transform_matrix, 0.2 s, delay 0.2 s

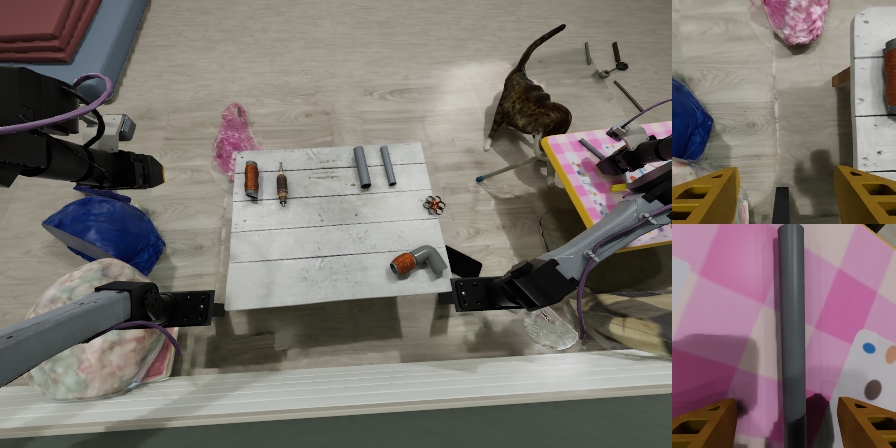R 370 -851 19, 41 -9 -91, 48 -83 30, 52. L 255 385 182, 40 1 -92, 1 -100 -1, 50. Camera -24 14 615, 34 -4 -94, -5 -100 2
right matrix: 0.777 0.475 0.413 0.370 0.553 -0.829 -0.087 -0.851 0.301 0.296 -0.907 0.019; gripper: 0.052
left matrix: 0.916 0.008 0.402 0.255 0.005 -1.000 0.009 0.385 0.402 -0.006 -0.916 0.182; gripper: 0.050

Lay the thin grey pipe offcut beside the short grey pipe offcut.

right matrix: 0.761 0.484 0.433 0.378 0.564 -0.822 -0.072 -0.851 0.321 0.299 -0.899 0.006; gripper: 0.053
left matrix: 0.916 0.007 0.402 0.255 0.004 -1.000 0.009 0.385 0.402 -0.006 -0.916 0.182; gripper: 0.051
